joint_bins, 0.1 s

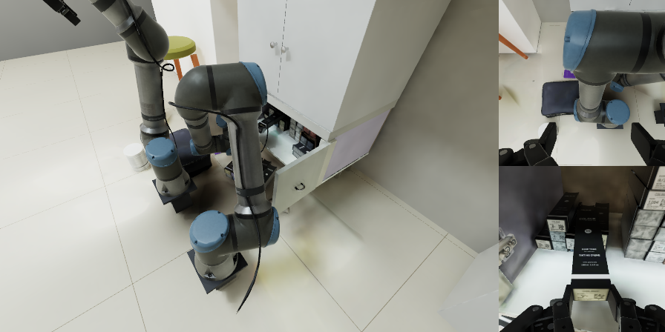R joints -22 -124 -118 11 47 40, 532 248 244, 82 16 -55, 19 -98 0, 45. L joints 86 -79 -43 -177 87 176, -70 357 790, 50 0 -87, 0 -100 0, 87. Camera -76 -530 938, 39 58 -71, 83 -56 0

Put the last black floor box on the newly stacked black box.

125 122 141 120 125 131 13 128 128 128 128 128 128 254
